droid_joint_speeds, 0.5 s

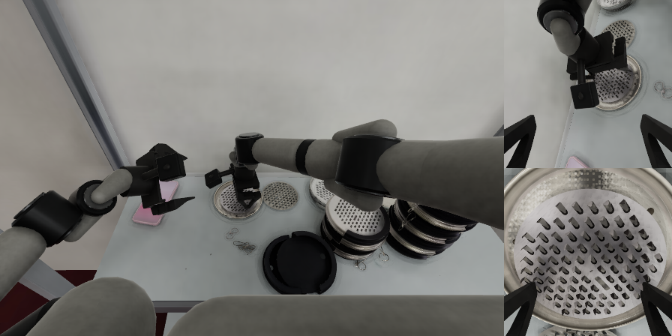R joints -49 -16 -69 -35 -21 29 -62, 545 70 23, -1 0 -100, 97 23 -1, 87. L joints 43 70 44 -142 20 0 -44, 443 201 203, 55 -65 -53, -80 -24 -55, 89. Torso joints 709. Base. Camera 65 63 618, 71 -2 -71, -1 -100 2

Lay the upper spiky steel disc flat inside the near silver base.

[0.03, -0.01, 0.01, 0.02, -0.03, -0.02, 0.03, 0.09, 0.00, 0.00, 0.00, 0.00, 0.00, 0.00, 0.00, 0.01, 0.000, 0.000, 0.000, 0.000]
